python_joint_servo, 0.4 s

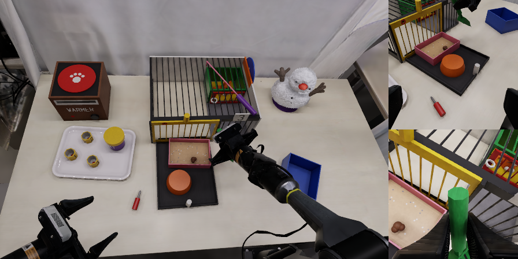R joints 20 84 -39 -63 1 45, 360 -178 167, 72 23 -66, 50 -83 26, 16. L joints -51 13 -16 -4 33 2, 109 158 231, 56 -70 -44, -78 -63 1, 99. Camera 3 3 867, 48 -11 -87, -3 -99 10
right.servo_j([0.354, 1.458, -0.674, -1.100, 0.024, 0.783])
right.gripper.move(0.016)
left.servo_j([-0.897, 0.229, -0.279, -0.071, 0.576, 0.030])
left.gripper.move(0.099)

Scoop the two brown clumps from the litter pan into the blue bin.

right.servo_j([0.637, 1.634, -0.860, -1.203, 0.291, 0.976])
right.gripper.move(0.000)
left.gripper.move(0.100)
